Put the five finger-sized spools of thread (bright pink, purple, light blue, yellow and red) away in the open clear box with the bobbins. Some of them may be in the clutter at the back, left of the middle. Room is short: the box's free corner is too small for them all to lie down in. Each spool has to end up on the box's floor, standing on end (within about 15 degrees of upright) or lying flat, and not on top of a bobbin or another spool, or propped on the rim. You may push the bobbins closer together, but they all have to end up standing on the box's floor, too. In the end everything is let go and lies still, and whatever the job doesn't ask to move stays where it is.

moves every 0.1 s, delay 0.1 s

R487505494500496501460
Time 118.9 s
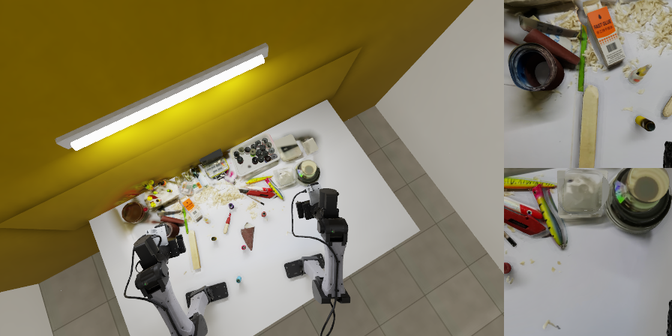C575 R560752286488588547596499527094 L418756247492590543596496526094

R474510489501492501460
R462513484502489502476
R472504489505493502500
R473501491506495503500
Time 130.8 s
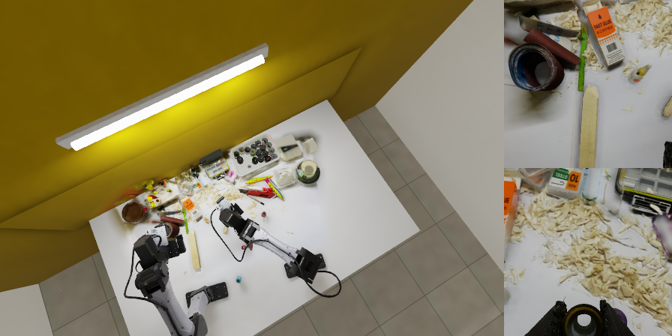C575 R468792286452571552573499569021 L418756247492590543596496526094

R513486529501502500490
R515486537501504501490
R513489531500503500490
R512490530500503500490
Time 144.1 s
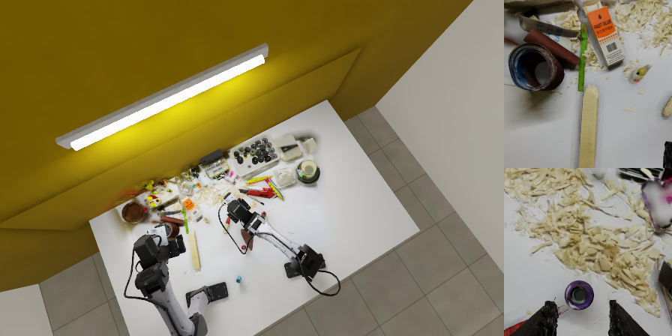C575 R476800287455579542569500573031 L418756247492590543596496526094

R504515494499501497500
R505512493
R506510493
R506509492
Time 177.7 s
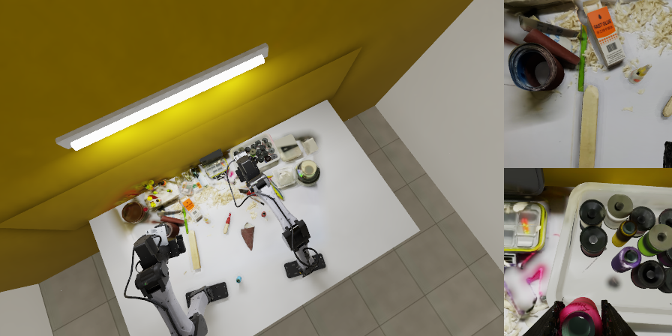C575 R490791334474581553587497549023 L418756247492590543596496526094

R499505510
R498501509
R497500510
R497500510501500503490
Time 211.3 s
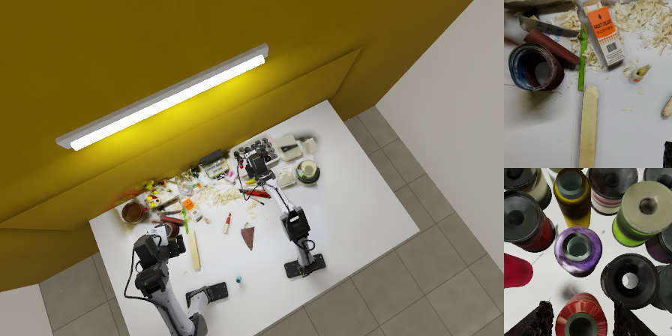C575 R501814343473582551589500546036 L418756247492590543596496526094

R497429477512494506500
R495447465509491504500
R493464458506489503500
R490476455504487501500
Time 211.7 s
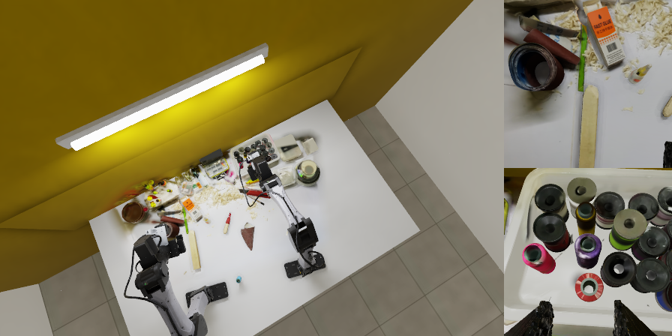C575 R503798337468576556587500549036 L418756247492590543596496526094

R486481453503485501500
R485479453503485501500
R486477453504485502500
R488477465505489503500
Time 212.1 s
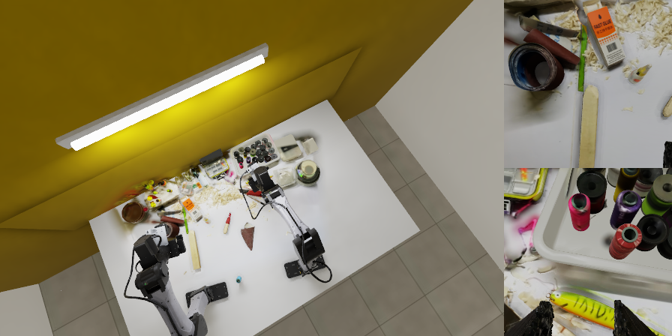C575 R502798322462578550580500560036 L418756247492590543596496526094

R489479464504489502500
R489481462503488502500
R489483455503487501500
R490483463503489502500
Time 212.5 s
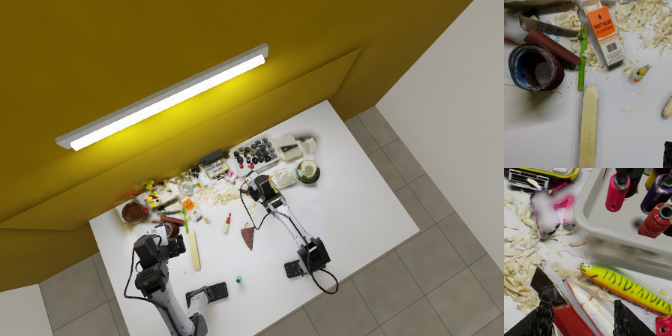C575 R500796311457578547574500567036 L418756247492590543596496526094

R491483462502489502500
R492485459501488501500
R492488451501487500500
R493488458500489500500
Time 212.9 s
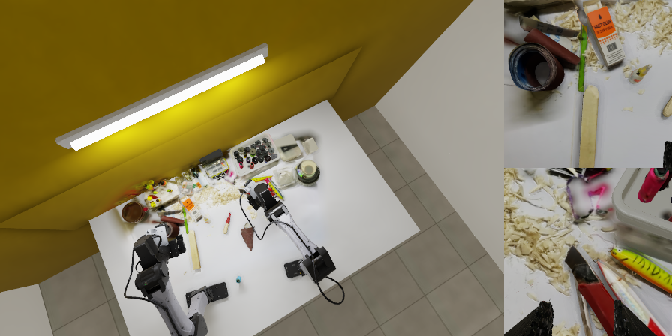C575 R499794300452577543567500574036 L418756247492590543596496526094

R495490457499489500500
R497493455499489499500
R498496446498487498500
R498494456498489498500
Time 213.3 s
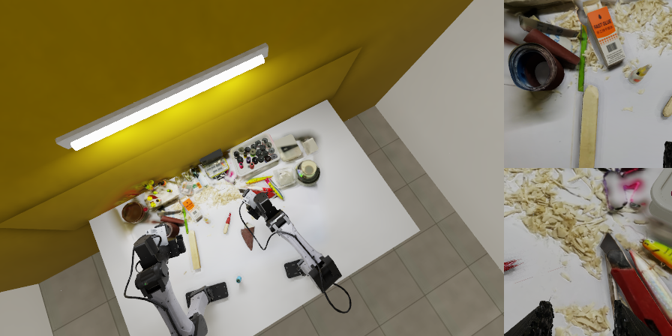C575 R497793288448576539559499581036 L418756247492590543596496526094

R498493457498489499500
R499495455498489498500
R499497445497487498500
R499496455497489498500
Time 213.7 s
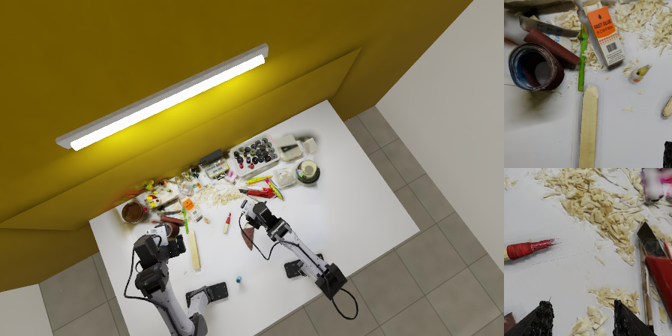C575 R496792277445577533550499587036 L418756247492590543596496526094

R501496456498490498500
R502498455498490497500
R502499446497488497500
R503497459498491497500
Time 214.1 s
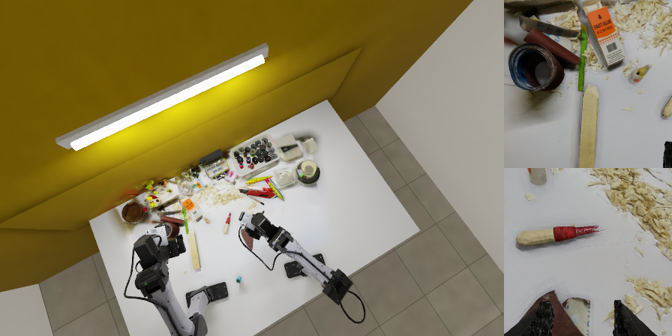C575 R494791264442577525539499592036 L418756247492590543596496526094

R504498460498492497500
R505499458498492497500
R505500450497491496500
R507499462498494497500
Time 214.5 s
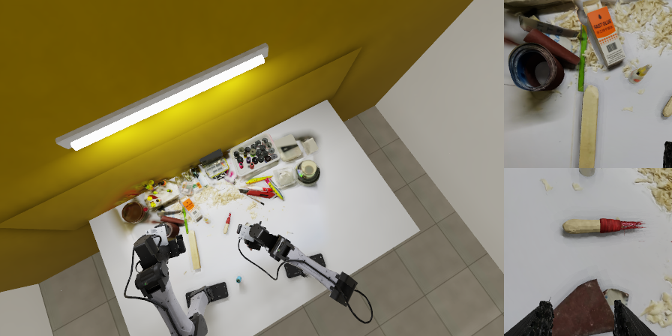C575 R492791251440578517527500596036 L418756247492590543596496526094

R507499464498495496500
R508501462498495496500
R507500454498493496500
R509500465499495496500
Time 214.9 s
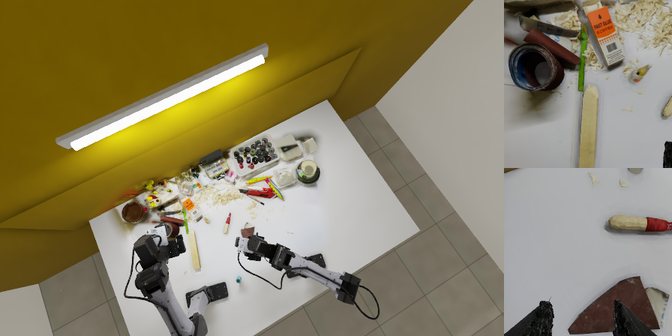C575 R491790238439579509516502599036 L418756247492590543596496526094

R509500467499496496500
R508500466499496496500
R507500457499494496500
R508499469500496496500
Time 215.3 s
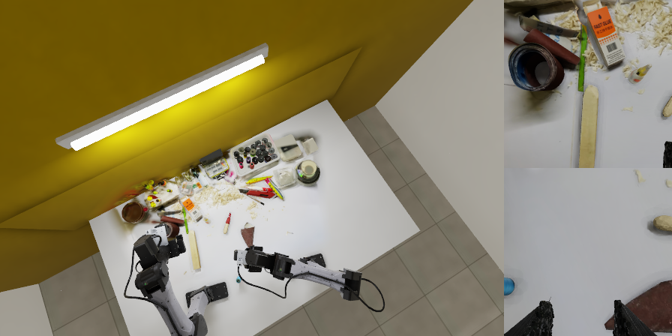C575 R491790225439580501505503600036 L418756247492590543596496526094

R508499470500497497500
R508499469500497497500
R506498459500494497500
R506498473500497497500
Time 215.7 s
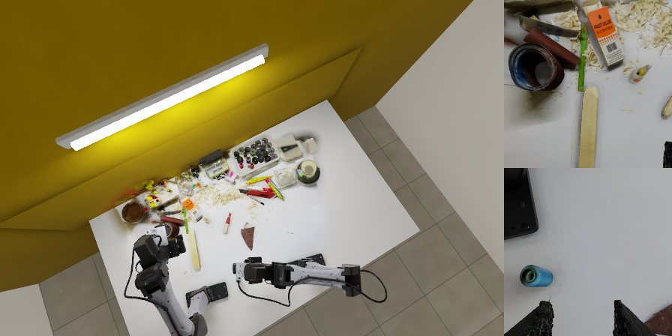C575 R491791213441581494495504600036 L418756247492590543596496526094

R503503478501499498500
R500508480502499498500
R499509480
R496513488
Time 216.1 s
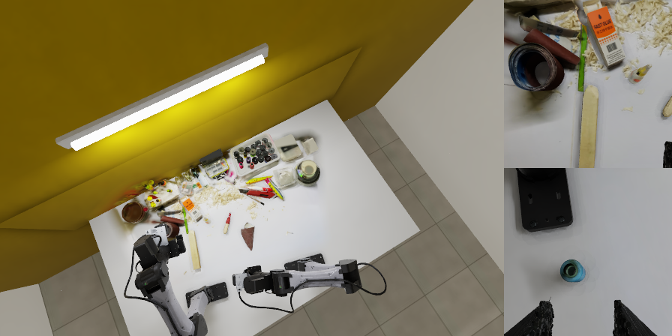C575 R491793203444582490488504599036 L418756247492590543596496526094

R493514497502503501500
R492514500502504501500
R492511499502503502500
R492506499501503503500
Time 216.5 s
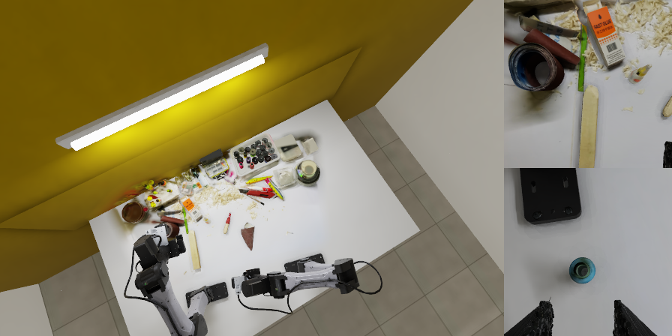C575 R491799201446584490488504599036 L418756247492590543596496526094

R494502499501502503500
R494502500501502503500
R495503500502502502500
R496506500502503502500
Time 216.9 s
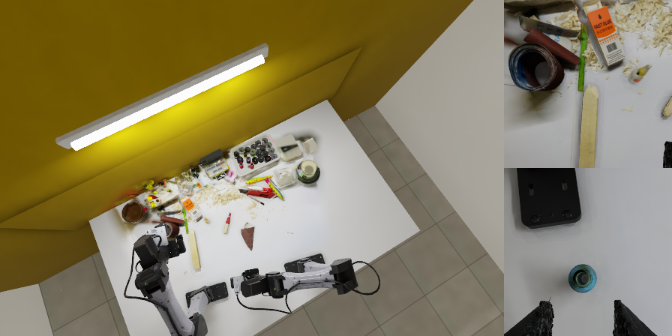C575 R489801201445583490488504599036 L418756247492590543596496526094

R496506500502503502500
R496504500502503502500
R496500501501502502500
R497498501501502502500
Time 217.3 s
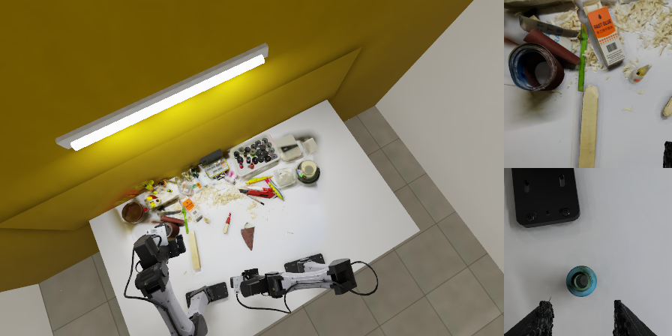C575 R489803200445583491489503599036 L418756247492590543596496526094

R498497501
R499498501
R499498501
R499498501
R499498501
R500498501
R500498501
R500498501
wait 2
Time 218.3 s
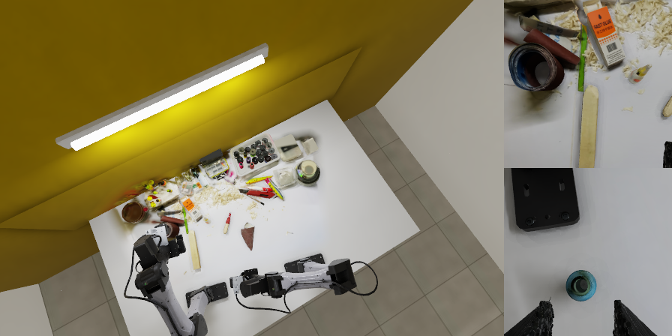C575 R488803200444582491489503599036 L418756247492590543596496526094

hold
hold
hold
hold
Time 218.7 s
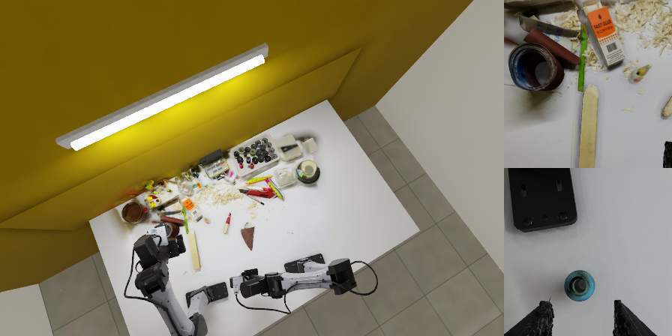C575 R488803201444582493490502599036 L418756247492590543596496526094

hold
hold
R497508498500500500514
R494517498501500500514
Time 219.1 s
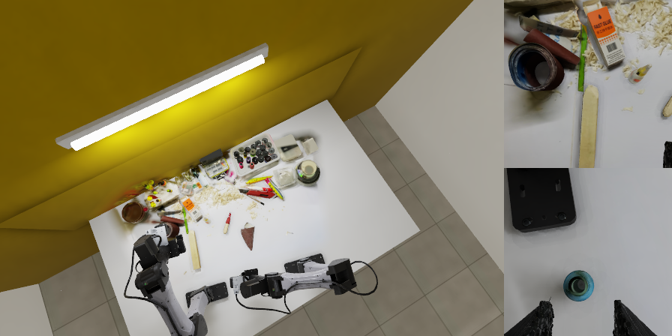C575 R488803201444582493490502600039 L418756247492590543596496526094

R494517498501500500508
R493520499
R492517499
R491516498500501501500
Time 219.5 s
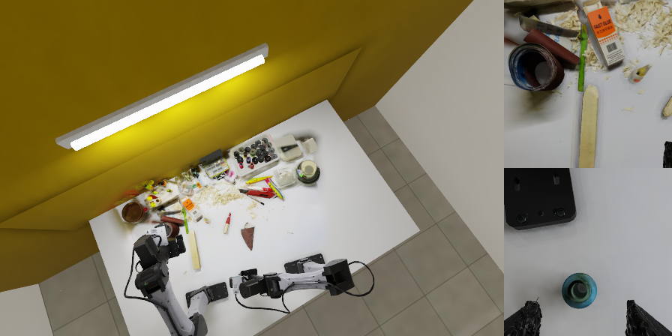C575 R487808200444583494490501600050 L418756247492590543596496526094

R493516498
R493513498
R493511499
R494511499501501501500
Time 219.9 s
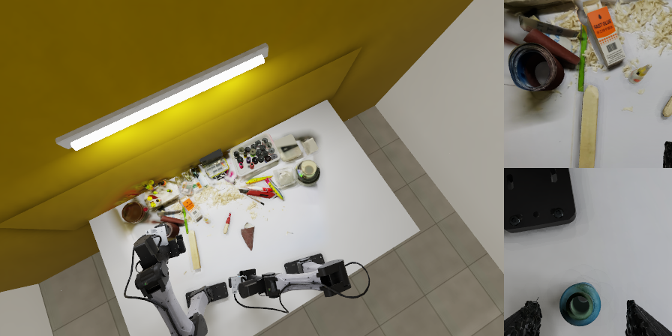C575 R486812200444582494491501600050 L418756247492590543596496526094

R496510500
R497510500
R496511500
R497510500
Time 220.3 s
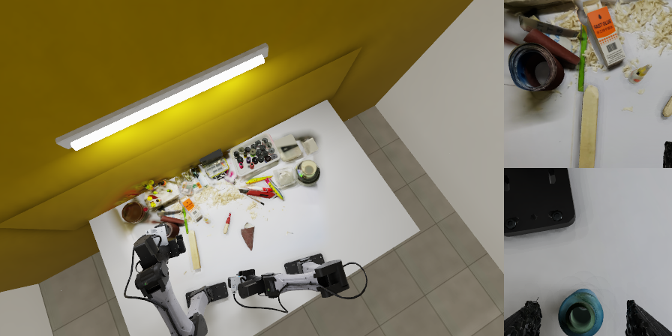C575 R484814199443582495491500600050 L418756247492590543596496526094

R498508500
R499506501
R499505500
R500505501
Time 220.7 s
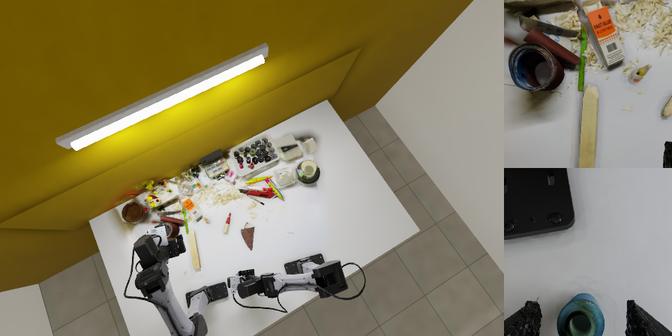C575 R484815199442581495492500600050 L418756247492590543596496526094

R500506501
R501506501
R500506501
R501506501
R501506501
R501506501
R501506501
R501506501
R501505501
R500504501
hold
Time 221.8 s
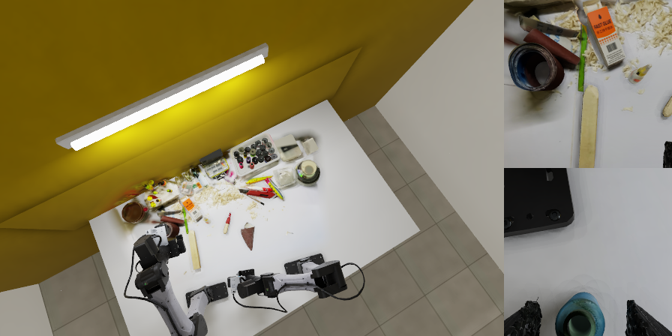C575 R484816199443582495492500600050 L418756247492590543596496526094

hold
hold
hold
R500500500500500500468
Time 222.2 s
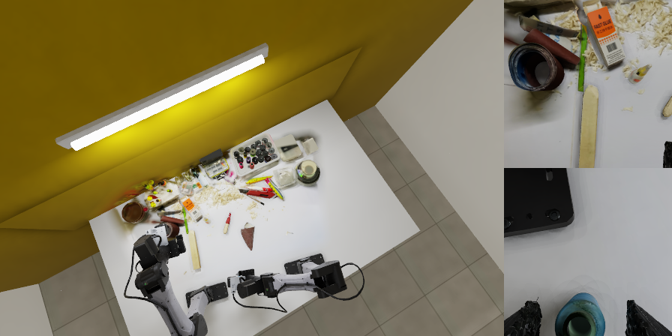C575 R484816199443582495492500600050 L418756247492590543596496526094

R500500500500500500468
R500500500500500500483
R500500500500500500492
R500500500500500500492
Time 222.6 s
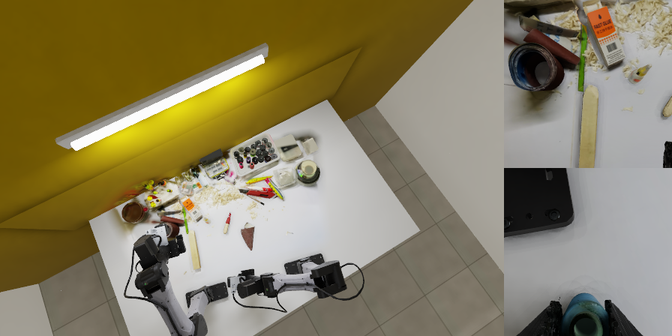C575 R484816199443582495492500600026 L418756247492590543596496526094

R500500500500500500492
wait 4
R500487502500505500490
R500474503500510499490
R501460512501515499490
R500447520501517501490
R503450532501517501490
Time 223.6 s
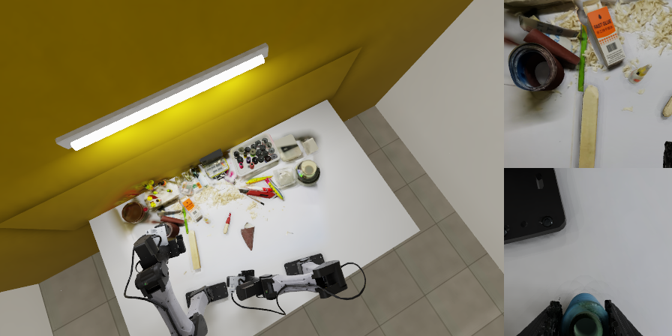C575 R483811200443582500500500600026 L418756247492590543596496526094

R508461540501516499490
R510473544501514497490
R511479545501512497490
R509480544501511498490
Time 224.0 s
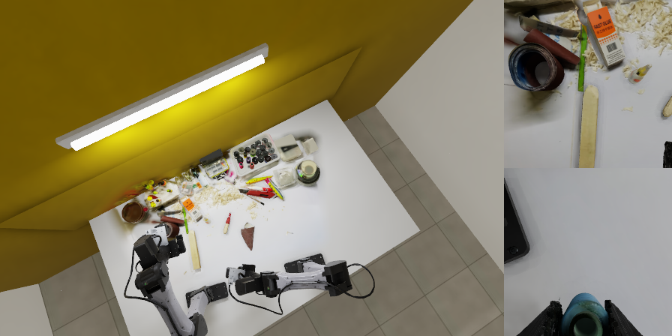C575 R483801211443582510516499599026 L418756247492590543596496526094

R507479545501510499490
R504481529500505500490
R503481528500503501490
R504482530499503501490
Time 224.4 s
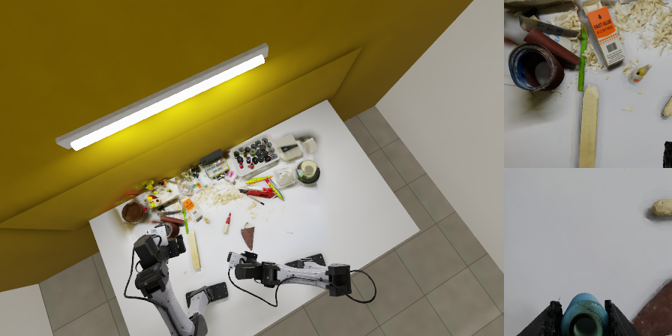C575 R485799225447583518529497596026 L418756247492590543596496526094

R504481539499506501490
R502482528499503501490
R500483525499502501490
R501486528499502500490
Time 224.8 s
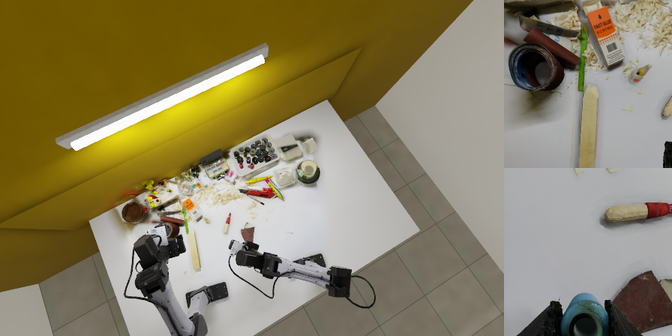C575 R486797237448582524538497592026 L418756247492590543596496526094

R502487538499505500490
R501489528499503500490
R500488527499503500490
R499487529499503500490
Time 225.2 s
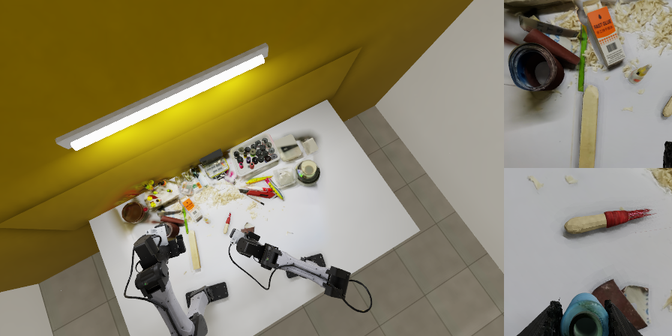C575 R487795248451582529546496589026 L418756247492590543596496526094

R500486539499505501490
R500487529499503501490
R500488528499503501490
R498487530499503501490
